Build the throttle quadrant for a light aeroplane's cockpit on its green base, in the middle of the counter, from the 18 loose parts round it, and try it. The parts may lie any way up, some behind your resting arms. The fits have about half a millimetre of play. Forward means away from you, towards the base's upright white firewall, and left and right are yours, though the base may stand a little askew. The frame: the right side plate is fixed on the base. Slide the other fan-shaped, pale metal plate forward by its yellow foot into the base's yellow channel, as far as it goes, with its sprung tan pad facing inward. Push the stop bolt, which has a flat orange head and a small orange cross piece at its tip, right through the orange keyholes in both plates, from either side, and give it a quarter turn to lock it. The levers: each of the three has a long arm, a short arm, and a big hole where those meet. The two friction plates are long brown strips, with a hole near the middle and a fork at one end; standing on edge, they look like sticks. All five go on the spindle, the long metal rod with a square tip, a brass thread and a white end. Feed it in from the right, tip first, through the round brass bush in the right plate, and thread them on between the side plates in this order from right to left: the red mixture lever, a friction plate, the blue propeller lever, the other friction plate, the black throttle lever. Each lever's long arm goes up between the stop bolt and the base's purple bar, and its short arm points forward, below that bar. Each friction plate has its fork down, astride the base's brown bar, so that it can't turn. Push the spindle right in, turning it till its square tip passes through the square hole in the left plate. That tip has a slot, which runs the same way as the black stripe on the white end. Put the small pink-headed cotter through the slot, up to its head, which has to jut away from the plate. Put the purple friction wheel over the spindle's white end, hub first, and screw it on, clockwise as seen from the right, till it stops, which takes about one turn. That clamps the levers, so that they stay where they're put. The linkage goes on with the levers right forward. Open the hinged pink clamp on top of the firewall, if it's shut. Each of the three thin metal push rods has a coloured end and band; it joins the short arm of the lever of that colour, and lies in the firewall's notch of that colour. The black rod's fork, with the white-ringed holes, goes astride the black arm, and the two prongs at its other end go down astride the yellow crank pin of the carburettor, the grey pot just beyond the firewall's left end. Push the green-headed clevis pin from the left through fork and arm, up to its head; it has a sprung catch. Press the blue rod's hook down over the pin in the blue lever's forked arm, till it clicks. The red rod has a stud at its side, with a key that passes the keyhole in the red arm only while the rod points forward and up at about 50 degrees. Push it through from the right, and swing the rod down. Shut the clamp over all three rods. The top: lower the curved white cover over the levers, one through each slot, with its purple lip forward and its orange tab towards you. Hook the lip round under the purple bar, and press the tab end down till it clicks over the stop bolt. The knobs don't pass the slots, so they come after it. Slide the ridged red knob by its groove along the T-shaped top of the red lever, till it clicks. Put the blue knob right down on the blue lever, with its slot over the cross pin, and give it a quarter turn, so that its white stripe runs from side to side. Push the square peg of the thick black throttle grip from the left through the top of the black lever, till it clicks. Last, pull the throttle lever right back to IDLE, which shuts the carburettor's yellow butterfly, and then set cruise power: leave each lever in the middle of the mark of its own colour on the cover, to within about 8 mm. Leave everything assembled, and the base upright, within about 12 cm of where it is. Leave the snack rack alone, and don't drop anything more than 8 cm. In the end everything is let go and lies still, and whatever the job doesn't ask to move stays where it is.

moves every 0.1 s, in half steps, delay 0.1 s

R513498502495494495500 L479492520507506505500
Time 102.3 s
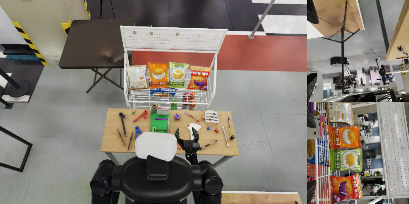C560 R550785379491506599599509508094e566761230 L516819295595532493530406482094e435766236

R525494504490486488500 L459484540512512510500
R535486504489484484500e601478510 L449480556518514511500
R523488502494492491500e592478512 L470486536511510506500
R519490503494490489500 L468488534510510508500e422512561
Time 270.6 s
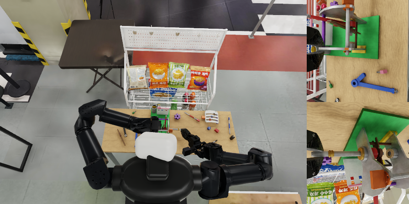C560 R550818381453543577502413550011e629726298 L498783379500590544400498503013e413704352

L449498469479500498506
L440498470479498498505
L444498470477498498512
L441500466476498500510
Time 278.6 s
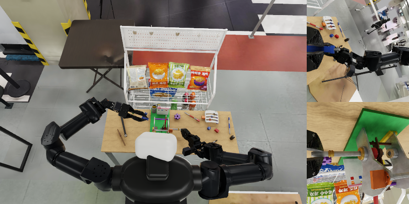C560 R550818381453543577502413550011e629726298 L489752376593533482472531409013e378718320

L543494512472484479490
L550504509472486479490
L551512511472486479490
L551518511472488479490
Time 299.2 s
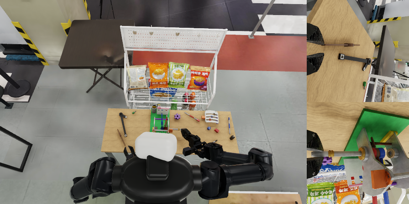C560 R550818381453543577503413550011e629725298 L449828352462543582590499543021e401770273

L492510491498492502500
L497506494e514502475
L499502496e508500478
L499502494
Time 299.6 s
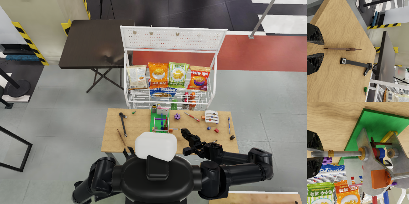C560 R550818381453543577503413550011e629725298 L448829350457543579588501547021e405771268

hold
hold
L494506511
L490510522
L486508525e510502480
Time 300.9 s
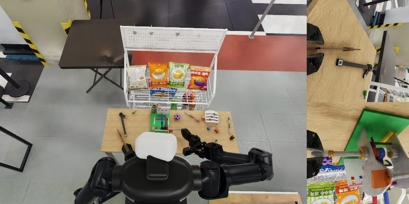C560 R550818381453543577503413550011e629725298 L444832358458543580588500547021e409771261

L499502504e511500484
Le511500482
L499502496500500500479
L500500500500500500479
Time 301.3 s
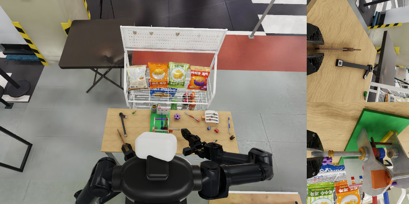C560 R550818381453543577503413550011e629725298 L443833358457543580588500547018e410772259

L500502500500500500486
hold
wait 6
L502470498
L502438500
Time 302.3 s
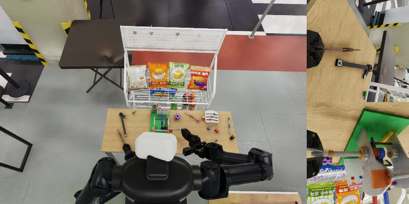C560 R550818381453543577503413550011e629725298 L443832358457543580588501547004e410771259

L507418505508506499497
L511416506516512497497e485474460
L517420505522518498497e487472454
L517422503526520499497
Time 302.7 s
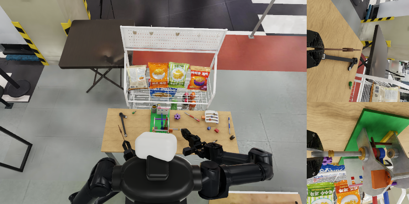C560 R550818381453543577503413550011e629725298 L446814360465535587592495539004e404766256

L520420509529524501497
L524420508528524499497
L524420508530524498497e471476497
L526420507530524498497e475478498
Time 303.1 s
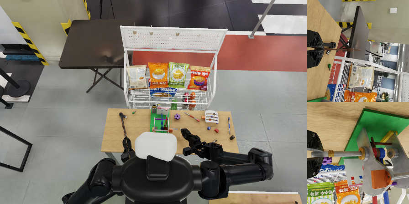C560 R550818381453543577503413550011e629725298 L451797362482514597597488520004e398761255

L521422506528524499497
L522420508528524499497
L522416510531524500497
L523414512531524500497
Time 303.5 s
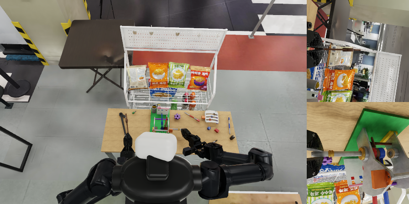C560 R550818381453543577503413550011e629725298 L456783363498496600599486502004e393758257

L520418510530524498497
L522418510530524498497e487494517
L522428510531524502497e491498518
L518434509531522502497
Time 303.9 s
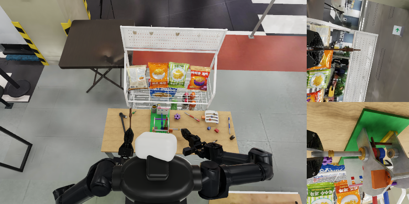C560 R550818381453543577503413550011e629725298 L461767366516475595597487480004e389756262

L518448509530522507497
L518458509530522509497
L516476507530522511497
L516486507530522511497
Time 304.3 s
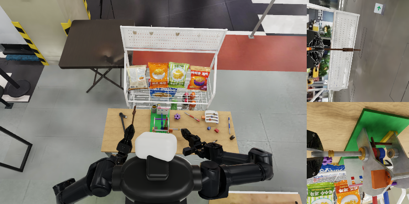C560 R550818381453543577503413550011e629725298 L465757367533456584592498462004e388757268

L516496507529520513497
L516496507529520515497
L515498505529520515497
L515498505529520513497
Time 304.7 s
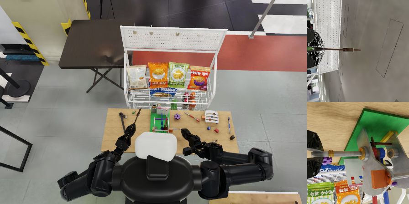C560 R550818381453543577503413550011e629725298 L468756368550444566585516449004e390761278

L516498507529520513497
L516498507531520515497
L516498507531520515497
L516498507529520515497
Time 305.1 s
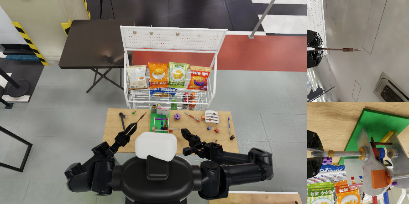C560 R550818381453543577503413550011e629725298 L471756369565438544574536443004e395765290

L516498509529520515497
L518498507529520513497e539514556
L518498507529520515497
L510498508531520513497
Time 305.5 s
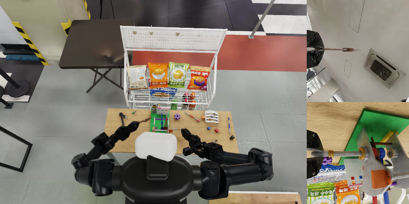C560 R550818381453543577503413550011e629725298 L476755370577440520559556442004e404768303

L507500507536520518497e598542527
L509504506543522523497e590526546
L505506505534516518497e572520540
L507504505536514520497e556506549
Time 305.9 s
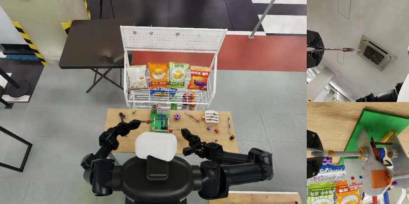C560 R550818381453543577503413550011e629725298 L478755370583445506549568445004e413773306

L509502506537514522497e539492556
L506494509525508514497e522490543
L506488511520504510497
L511500504524508518497
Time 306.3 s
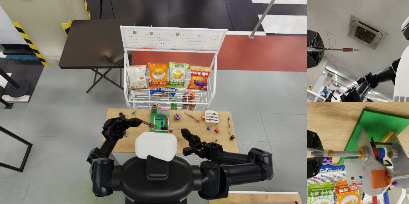C560 R550818381453543577503413550011e629725298 L480757371590458488533584458004e420772314

L509492504519506513497
L505492503507502503497
hold
hold
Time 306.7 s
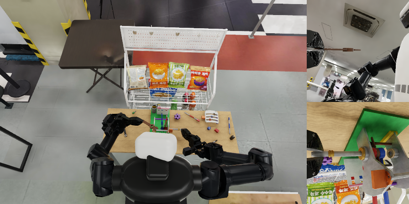C560 R550818381453543577503413550011e629725298 L481756372592464482528589464004e420770318

hold
L506498501514504510497
L513498502522506522497
L507494503517502515497
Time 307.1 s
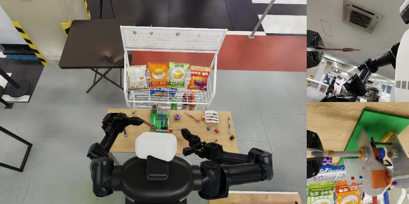C560 R550818381453543577503413550011e629725298 L483756372593470479522592468004e420769319

L500496502505500505497
hold
hold
hold
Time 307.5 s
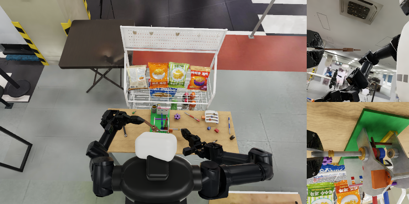C560 R550818381453543577503413550011e629725298 L483755372594476477517595472004e419767322

hold
L507502503512502510497
L515502505524502520497
L516498509531502525497
L516498509531502525497
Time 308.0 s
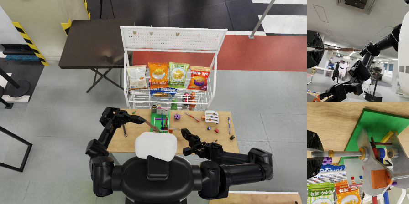C560 R550818381453543577503413550011e629725298 L485756372596488475507598482004e418766324

L516498511531502523497
L516498511531502523497
L518498509531502525497
L518498509531502525497
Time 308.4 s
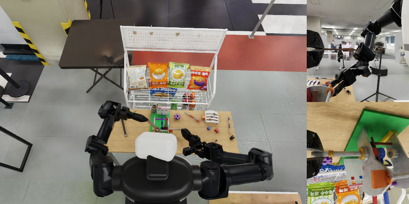C560 R550818381453543577503413550011e629725298 L489757374596512474488599503004e418762329

L518496509529502523497
L518496509529502525497
L518498511529502525497e490472524
L518496511531502525497e488470525
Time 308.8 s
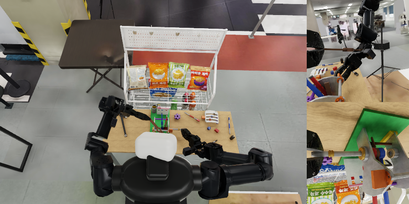C560 R550818381453543577503413550011e629725298 L493757375591535477471593524004e418759332

L514502510529502527497
L518498507529504525497
L518498509529504525497
L518498509529504525497
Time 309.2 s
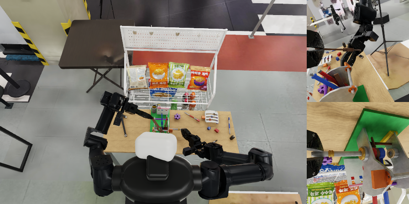C560 R550818381453543577503413550011e629725298 L496758377582556486454578543004e417754336

L518498507529502525497e489470518
L520498507529502525497e485466519
L514500512531502527497
L518500507529504525497
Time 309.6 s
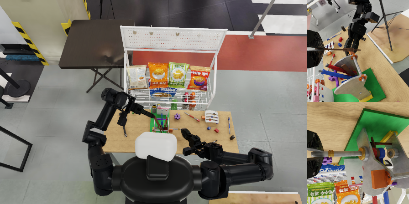C560 R550818381453543577503413550011e629725298 L500758379568573500441555559004e417748341

L520498507529504525497
L520498507529504525497e494458523
L520498507529504525497e488450525
L512500512531502527497
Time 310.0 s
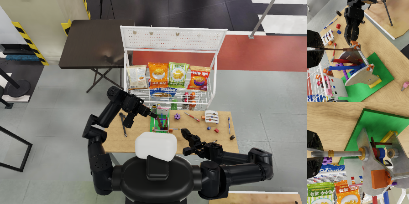C560 R550818381453543577503413550011e629725298 L504758381556582513435534568004e418743344

L518502507529502525497
L518502507527500526497e508460521
L513512504520492521497e497466515
L507520505515486516497
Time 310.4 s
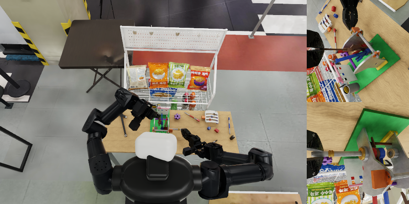C560 R550818381453543577503413550011e629725298 L507759383540586530430508571004e419737348

L504536501508476509497
L506544497503468504497
L505552493500466502497e486514488
L505552493500466500497e482504491
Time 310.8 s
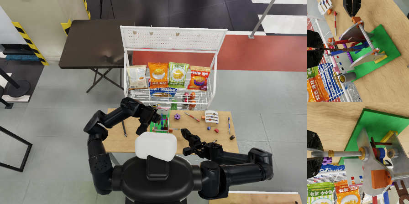C560 R550818381453543577503413550011e629725298 L508766384528587542417500555004e420740346

L496550499500466502497
L499554494498464502497
L502550491498468500497
L504542491498474500497e502502500
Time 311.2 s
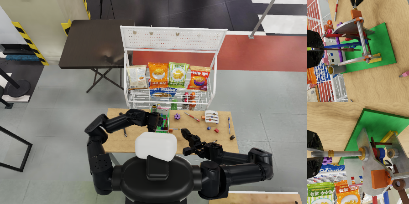C560 R550818381453543577503413550011e629725298 L508776384515587548405500530004e420744344

L501534496500478502497e496484509
L498516500502490502497
L500514498500492502497
L500514500500488500497e500484510
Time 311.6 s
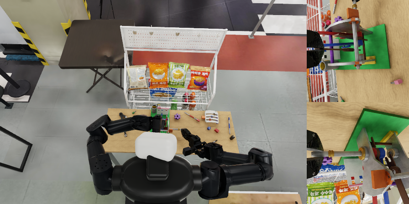C560 R550818381453543577503413550011e629725298 L508782384509587549402500517004e420745344

L503520495498488500497e498476513
L498514500500490502497
L500514500500492502497
L500516498500490502497
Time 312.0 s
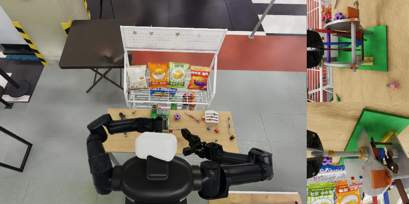C560 R550818381453543577503413550011e629725298 L509785384505587549400500509004e421742346

L500514498500492502497e500476512
L500508498e497470515
L496498503
hold
